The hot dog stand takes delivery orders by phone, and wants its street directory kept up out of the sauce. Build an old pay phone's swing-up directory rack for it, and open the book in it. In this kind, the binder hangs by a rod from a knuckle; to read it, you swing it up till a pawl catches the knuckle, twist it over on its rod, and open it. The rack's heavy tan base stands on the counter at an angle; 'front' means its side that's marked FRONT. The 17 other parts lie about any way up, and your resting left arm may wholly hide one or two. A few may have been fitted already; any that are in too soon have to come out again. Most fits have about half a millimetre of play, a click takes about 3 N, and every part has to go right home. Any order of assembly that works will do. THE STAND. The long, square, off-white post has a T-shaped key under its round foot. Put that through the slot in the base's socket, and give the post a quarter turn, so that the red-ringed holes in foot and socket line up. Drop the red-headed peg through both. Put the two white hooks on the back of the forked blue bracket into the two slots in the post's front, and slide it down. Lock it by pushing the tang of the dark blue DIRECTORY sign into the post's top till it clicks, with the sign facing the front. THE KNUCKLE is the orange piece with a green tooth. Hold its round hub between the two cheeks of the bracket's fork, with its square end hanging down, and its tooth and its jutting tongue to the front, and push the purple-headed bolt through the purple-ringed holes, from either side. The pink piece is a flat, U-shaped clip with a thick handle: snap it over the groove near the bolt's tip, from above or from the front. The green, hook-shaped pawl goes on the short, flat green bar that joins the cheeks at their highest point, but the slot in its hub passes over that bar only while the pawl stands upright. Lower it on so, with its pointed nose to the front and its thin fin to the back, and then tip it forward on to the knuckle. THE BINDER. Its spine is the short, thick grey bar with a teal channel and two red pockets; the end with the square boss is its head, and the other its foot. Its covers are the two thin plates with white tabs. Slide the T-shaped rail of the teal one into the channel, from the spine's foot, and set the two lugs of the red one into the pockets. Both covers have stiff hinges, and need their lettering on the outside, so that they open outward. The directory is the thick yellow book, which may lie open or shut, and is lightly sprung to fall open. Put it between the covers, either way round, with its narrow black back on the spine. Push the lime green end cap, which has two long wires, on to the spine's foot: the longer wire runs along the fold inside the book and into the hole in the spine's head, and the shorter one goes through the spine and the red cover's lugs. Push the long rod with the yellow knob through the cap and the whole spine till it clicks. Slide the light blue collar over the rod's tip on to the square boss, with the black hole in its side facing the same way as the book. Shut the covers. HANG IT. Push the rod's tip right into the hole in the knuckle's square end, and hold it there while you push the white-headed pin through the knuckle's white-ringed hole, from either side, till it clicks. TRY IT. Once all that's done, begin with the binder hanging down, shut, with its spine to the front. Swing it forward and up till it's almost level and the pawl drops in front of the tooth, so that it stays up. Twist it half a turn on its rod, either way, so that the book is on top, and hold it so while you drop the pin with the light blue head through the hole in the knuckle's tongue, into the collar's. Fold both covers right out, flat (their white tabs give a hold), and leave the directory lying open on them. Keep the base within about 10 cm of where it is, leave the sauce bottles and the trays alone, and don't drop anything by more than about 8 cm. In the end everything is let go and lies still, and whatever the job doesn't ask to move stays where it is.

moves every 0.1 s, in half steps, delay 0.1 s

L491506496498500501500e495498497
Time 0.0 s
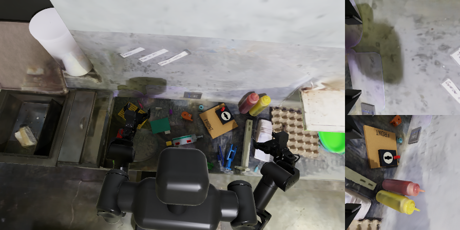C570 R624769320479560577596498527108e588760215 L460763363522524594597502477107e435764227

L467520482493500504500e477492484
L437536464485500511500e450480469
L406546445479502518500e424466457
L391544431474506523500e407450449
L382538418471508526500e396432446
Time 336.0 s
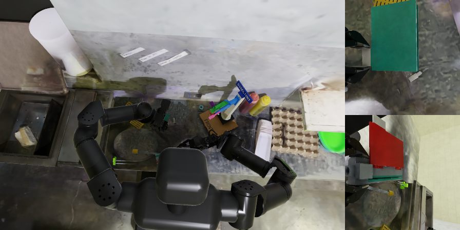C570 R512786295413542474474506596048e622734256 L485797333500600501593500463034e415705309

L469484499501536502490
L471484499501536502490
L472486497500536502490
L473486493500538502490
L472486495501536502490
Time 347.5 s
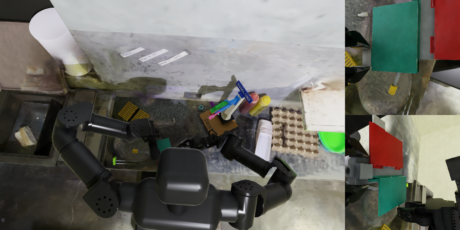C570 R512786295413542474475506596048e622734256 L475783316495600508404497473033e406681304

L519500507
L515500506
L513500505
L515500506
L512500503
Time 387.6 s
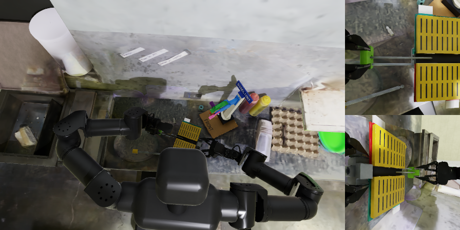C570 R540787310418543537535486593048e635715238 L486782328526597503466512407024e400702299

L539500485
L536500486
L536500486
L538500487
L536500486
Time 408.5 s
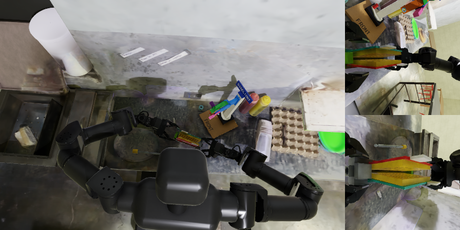C570 R540787310418543537535486593048e635715238 L511767317587541473465514408055e394715288

L421570479501494539500e465474467
L394582472500490549500e457466455
L384574470500488549500e459464449
L397556473500488541500e466470455
L432530482500492527500e478480470
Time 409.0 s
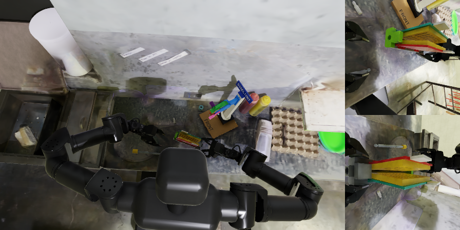C570 R540787310418543537535486593048e635715238 L487785312568571480470502405055e386709279

L473510492500498510500e493492488
L497500497
hold
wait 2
L484516498501498506500e499500496
L445552489503492523500e492496484
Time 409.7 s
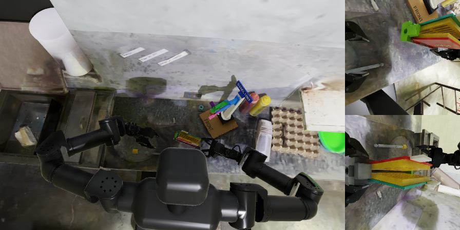C570 R540787310418543537535486593048e635715238 L481788311562576482473499404055e383707275

L396588477504486542500e485494470
L364598465506482551500e481492460
L357586463508482551500e482490457
L375562466508486543500e485490461
L420534475506490526500e490492475
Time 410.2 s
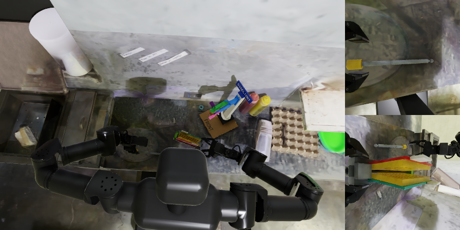C570 R540787310418543537535486593048e635715238 L451808306529595495486499401055e380705268

L469512484502496511500e497496489
L495502495
hold
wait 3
L504518501500500498491
L508536500499500498491
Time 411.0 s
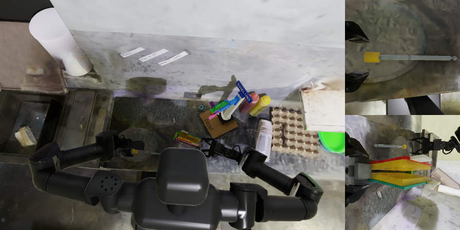C570 R540787310418543537535486593048e635715238 L444811304521598498490500401054e379705265

L511540497498500500494
L514532495
L514528495
L513528497
L511518497499502498460
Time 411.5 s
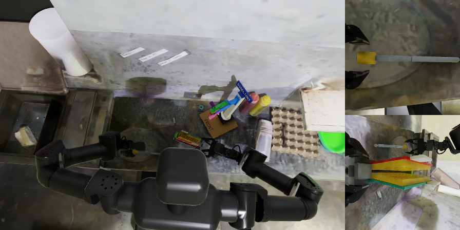C570 R540787310418543537535486593048e635715238 L445819304521598498491500400048e381708269

L507508496499502498460
L507504498498502500464
L504502499498502500477
L506502499500502500477
L504502499500500500477
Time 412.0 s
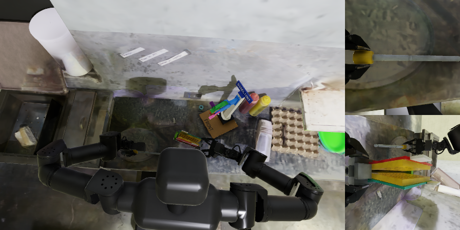C570 R540787310418543537535486593048e635715238 L446820304522597497490500401024e381709269

L504468499
L506432499
L502410507
L500410508
L500446508
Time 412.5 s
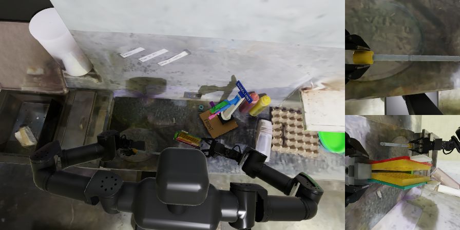C570 R540787310418543537535486593048e635715238 L447808303522597496490498401024e379705266

L500480508
L498496501
L496498501
L496498501
hold
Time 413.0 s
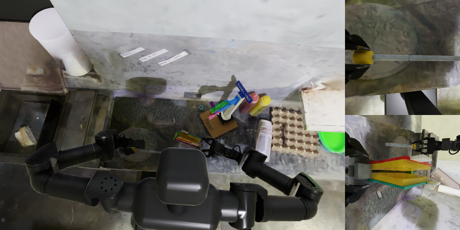C570 R540787310418543537535486593048e635715238 L447803303522597497490499401024e378702264

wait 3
L502498511500502500490e502502507
L504492534498506501490e507504522
L509482566496512501490e514508543
L520466595496518501490e524510563
L519450616497520503490e531504575
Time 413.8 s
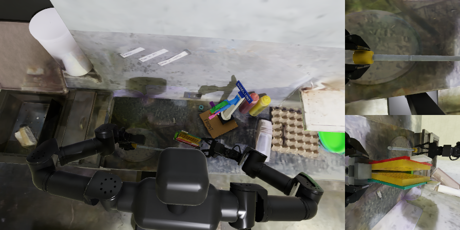C570 R540787310418543537535486593048e635715238 L446801311521597492485495401024e380703269

L520434620497520505490e536496581
L519422616496518507490e539490577
L518418603498516508490e539484569
L518430580499514506490e534484555
L515454551499510504490e524488537
